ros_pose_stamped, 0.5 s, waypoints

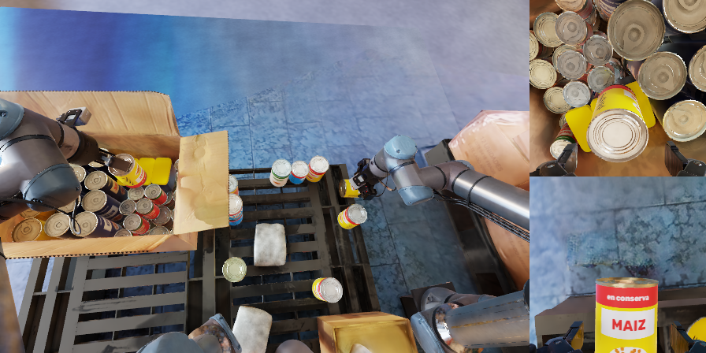R 481 -275 216, 0 0 -100, -99 17 0, 88. L 582 534 456, 24 -15 -96, 53 85 0, 87. Camera 208 215 1102, 38 -13 -92, -17 -98 7
right_pose: {position: {x: 0.4808, y: -0.2746, z: 0.2156}, orientation: {x: 0.644, y: -0.765, z: 0.000, w: 0.002}}
right_gripper: {position: 0.0876}
left_pose: {position: {x: 0.5818, y: 0.5342, z: 0.4558}, orientation: {x: 0.275, y: 0.951, z: -0.039, w: 0.137}}
left_gripper: {position: 0.0875}

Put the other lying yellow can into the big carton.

right_pose: {position: {x: 0.4805, y: -0.2751, z: 0.1739}, orientation: {x: 0.644, y: -0.765, z: 0.000, w: 0.002}}
left_pose: {position: {x: 0.5814, y: 0.5340, z: 0.4952}, orientation: {x: 0.275, y: 0.951, z: -0.040, w: 0.137}}
left_gripper: {position: 0.0876}
